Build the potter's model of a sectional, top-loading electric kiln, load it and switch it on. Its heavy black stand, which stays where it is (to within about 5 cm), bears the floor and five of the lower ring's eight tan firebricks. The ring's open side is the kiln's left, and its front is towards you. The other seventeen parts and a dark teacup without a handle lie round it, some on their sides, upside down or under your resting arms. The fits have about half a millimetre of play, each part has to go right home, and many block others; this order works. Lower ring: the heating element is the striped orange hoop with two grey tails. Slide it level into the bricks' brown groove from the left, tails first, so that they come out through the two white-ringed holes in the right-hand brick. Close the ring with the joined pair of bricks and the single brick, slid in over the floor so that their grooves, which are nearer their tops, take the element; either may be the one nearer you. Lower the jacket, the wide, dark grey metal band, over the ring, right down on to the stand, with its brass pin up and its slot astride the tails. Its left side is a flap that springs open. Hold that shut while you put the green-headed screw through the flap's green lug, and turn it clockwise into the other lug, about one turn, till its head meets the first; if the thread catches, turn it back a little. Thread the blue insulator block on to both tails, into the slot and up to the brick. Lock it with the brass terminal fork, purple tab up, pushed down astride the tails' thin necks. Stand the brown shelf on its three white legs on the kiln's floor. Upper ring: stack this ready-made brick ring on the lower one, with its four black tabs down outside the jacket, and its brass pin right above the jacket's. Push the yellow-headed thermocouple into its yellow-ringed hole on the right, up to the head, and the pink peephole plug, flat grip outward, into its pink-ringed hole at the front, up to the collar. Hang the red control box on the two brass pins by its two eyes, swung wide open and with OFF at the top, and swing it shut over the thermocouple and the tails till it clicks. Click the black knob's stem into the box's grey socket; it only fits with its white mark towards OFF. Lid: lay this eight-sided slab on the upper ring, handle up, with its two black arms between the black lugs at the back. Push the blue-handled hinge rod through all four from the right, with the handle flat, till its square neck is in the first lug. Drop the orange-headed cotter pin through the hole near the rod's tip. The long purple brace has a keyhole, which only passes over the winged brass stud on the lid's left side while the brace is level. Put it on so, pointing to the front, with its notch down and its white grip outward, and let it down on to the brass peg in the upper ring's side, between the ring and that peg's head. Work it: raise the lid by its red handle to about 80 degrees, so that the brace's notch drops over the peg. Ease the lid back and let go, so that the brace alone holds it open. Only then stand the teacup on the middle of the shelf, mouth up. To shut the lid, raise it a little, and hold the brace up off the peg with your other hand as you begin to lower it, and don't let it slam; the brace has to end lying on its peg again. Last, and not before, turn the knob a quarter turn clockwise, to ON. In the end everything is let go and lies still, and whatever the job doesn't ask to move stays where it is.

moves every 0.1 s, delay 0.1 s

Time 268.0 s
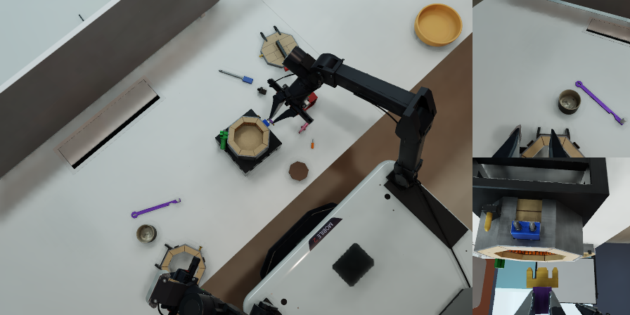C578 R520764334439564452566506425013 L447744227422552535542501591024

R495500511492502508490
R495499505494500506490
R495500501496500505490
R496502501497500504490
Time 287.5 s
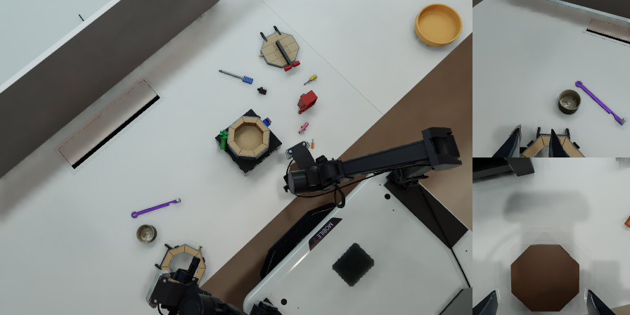C578 R546794301481594529588503548070 L447744227422552535542501591024

R498506507503500500500
R498506507503500501500
R498506507
R498503506
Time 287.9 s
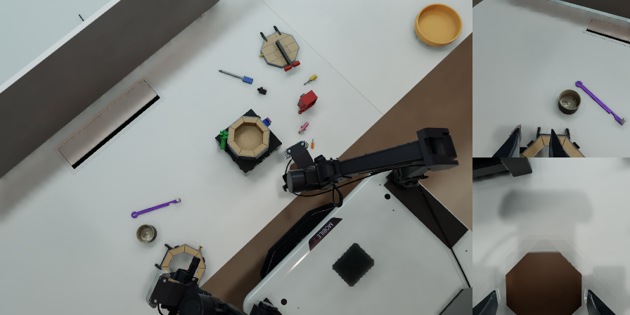C578 R546797302481594529588503548070 L447744227422552535542501591024

R499500505
R500499504
R500499504
R500499505
R500499505
R500499504
R500499504
R500499504
R500499504
R500499504
R500499504
R500499504
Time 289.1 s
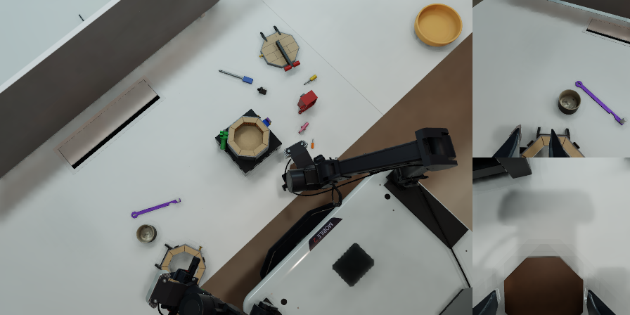C578 R545798302480594529588503548070 L447744227422552535542501591024

R500499503
hold
hold
hold
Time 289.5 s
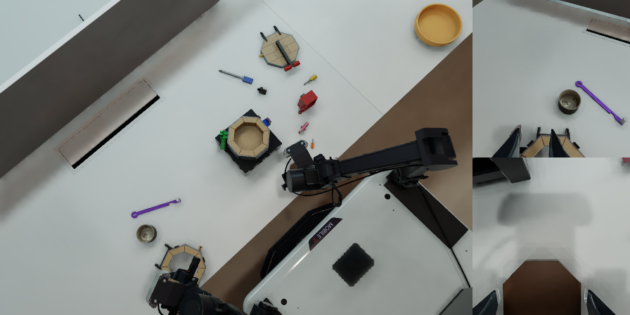C578 R545797303480593531588503548070 L447744227422552535542501591024

R500500501500500499478
R500500501500500499478
R500499500500500500489
R500499500500500500490
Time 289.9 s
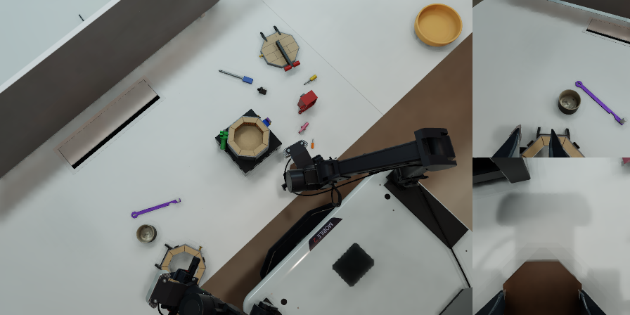C578 R545797303481593531588502548059 L447744227422552535542501591024

R500499500500500500490
R500499500500500500491
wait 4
R500485501
R499471502500499500490
R488463507500491501490
R478464513501484500490
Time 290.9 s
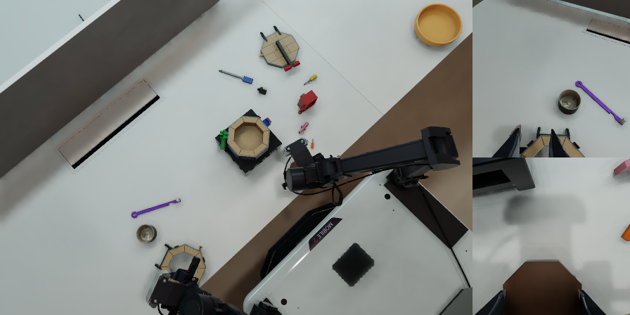C578 R544791304480593531587502550059 L447744227422552535542501591024

R473459515500480499490
R472454514500477499490
R474451513500477498490
R475451512500477498490
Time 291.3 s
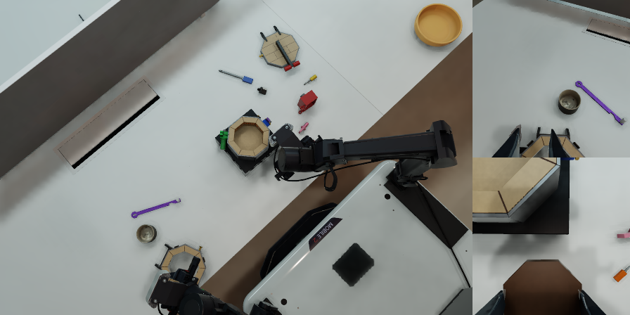C578 R533773311472592527573503568059 L447744227422552535542501591024

R475453512499477498490
R474455512499476498490
R473466513500476498490
R473476512500475498490
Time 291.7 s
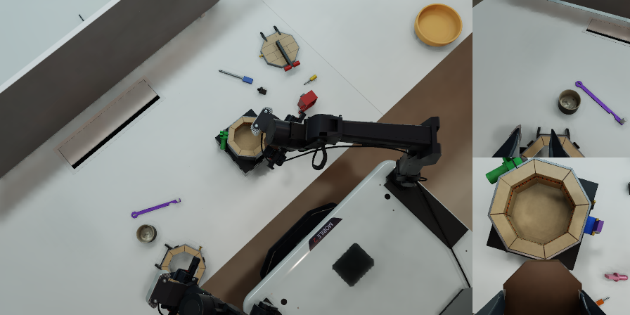C578 R522754317466592519552502586059 L447744227422552535542501591024

R472496512499475498490
R472511512499476499490
R482511505499484499490
R485516503499487501490
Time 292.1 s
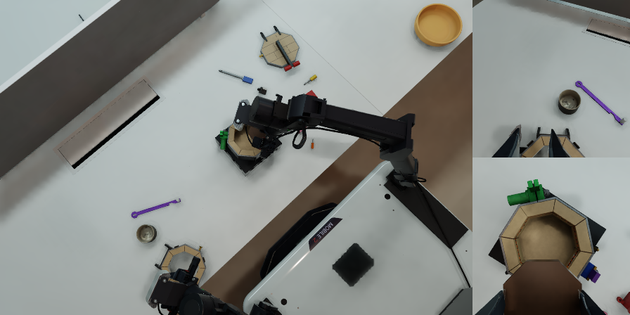C578 R512753324465593510527500596059 L447744227422552535542501591024

R484521503499488502490
R482524504498489502490
R485521503499492503490
R488518500499494503490
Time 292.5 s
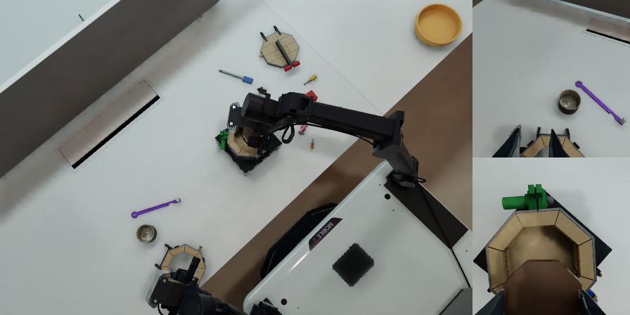C578 R508762326465594506514499599059 L447744227422552535542501591024

R489514499498495503490
R490509499498497503490
R493510498498498502490
R495509498498499502490
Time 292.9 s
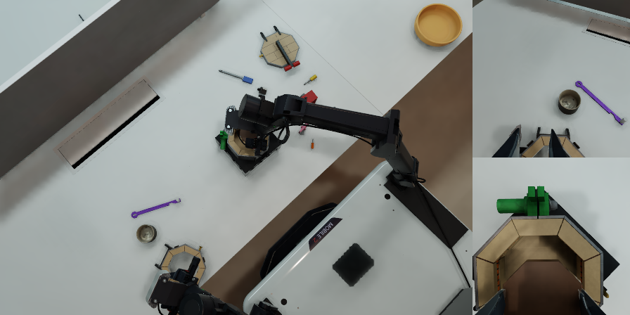C578 R506768327465593504510499600059 L447744227422552535542501591024

R495507498498499503490
R495505497498499503490
R495503497499499503490
R495502498499499503490
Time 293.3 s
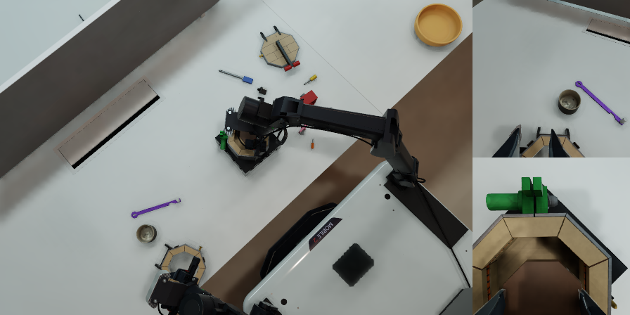C578 R506773327466594504510499600059 L447744227422552535542501591024

R496500498499499503490
R496497498499499503490
R496495498499499503490
R496495498498499503490
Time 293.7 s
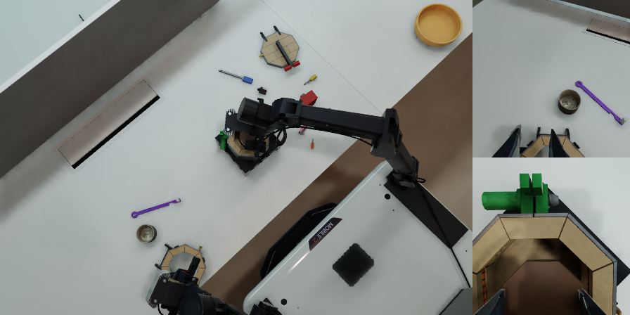C578 R506774327466594504509499600059 L447744227422552535542501591024

R496494498498499503490
R496494497498499503490
R496495497499500503490
R497495497499500503490
R497495497499500503490
R497495498499499503490
R496494498499499503490
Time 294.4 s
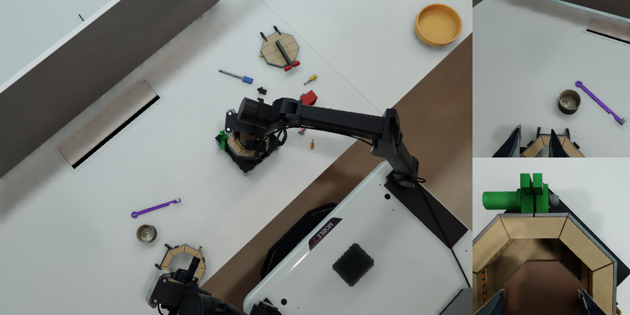C578 R506774327465594504509499600059 L447744227422552535542501591024

R496495498499500503490
R496495498498500503490
R496494498499500503490
R497495498499499503490
R496495498499499503490
R496495498498500503490
R497494498498500503490
R497495497498500503490
R496495497499500503490
R496494497499499503490
R496494497499499503490
R497495498
R496495498
R496494497498500503490
R496494498
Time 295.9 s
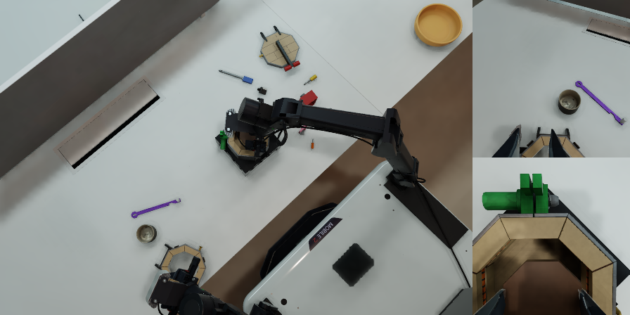C578 R506774327465594504509499600059 L447744227422552535542501591024

R496498497499500500490
R497501496499499498490
R498505495499499497490
R499507495498499496490
R498506496499500497490
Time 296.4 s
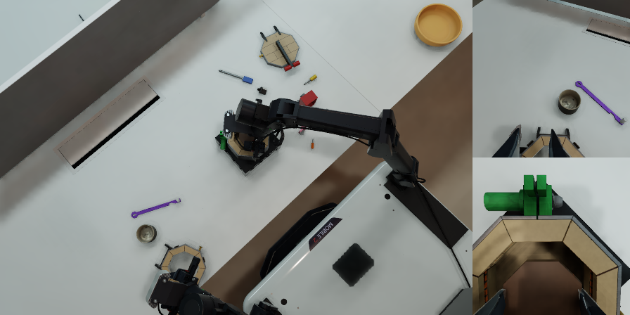C578 R506775327468595503508499600059 L447744227422552535542501591024

R498506496499500497490
R498503496
R498500497
R498498498
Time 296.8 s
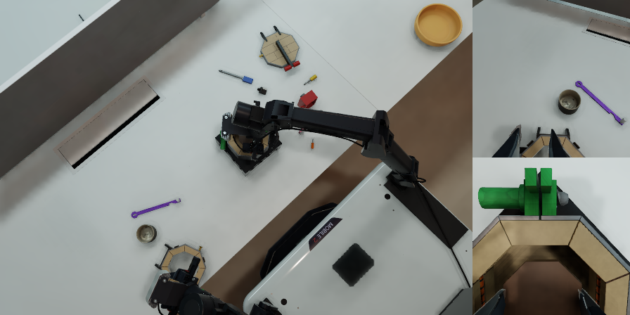C578 R506777326472596503508499600059 L447744227422552535542501591024

R498498498
R498499498
R498499498
R498499498
R498499498
R498499498
R498499498
R498499498
R498499499
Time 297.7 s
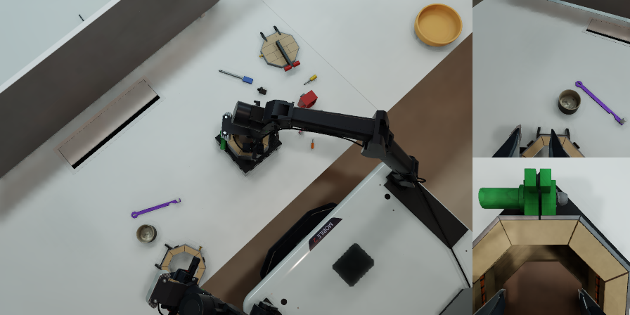C578 R506777326472596503508499600059 L447744227422552535542501591024

R498499499
hold
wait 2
R499499499 L505514504498500495500
R499498499 L510529509496500490500
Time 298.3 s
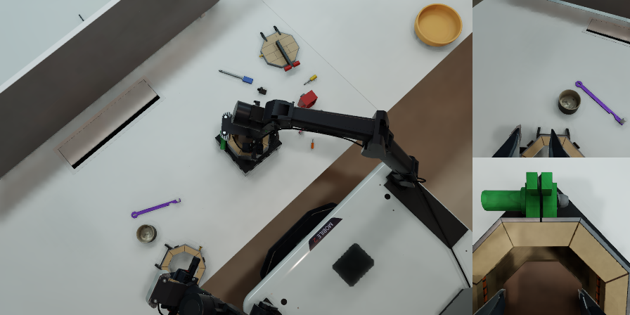C578 R505777326471596503508499600059 L447744227422552536542501591024

R499498500 L512536509494500488500
R501499500500500500514 L512538506494499487500
R502500499500500499506 L512537507494499487500
R502500499 L512535507494499488500
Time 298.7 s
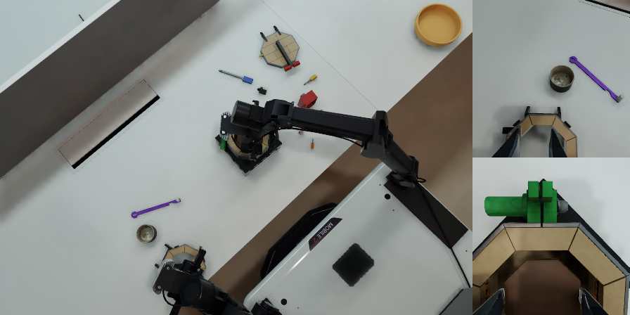C578 R504776326470595503508499600064 L452756231431565533544500590024

L513535506494499488506
R502501500 L513536506494499488506
R502501500 L512536506494499488500
R502493500500500500506 L512536506494499488500
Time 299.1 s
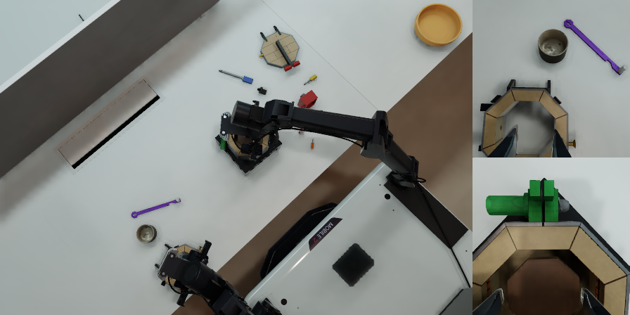C578 R504776326470595503508499600065 L457768235443577529545500589029

R502486500500500499506 L513536507494499488500
R502485500 L512532506495499489500
R506482500500500500500 L512531505495499490500
R509479500500500501500 L512533507494500489500
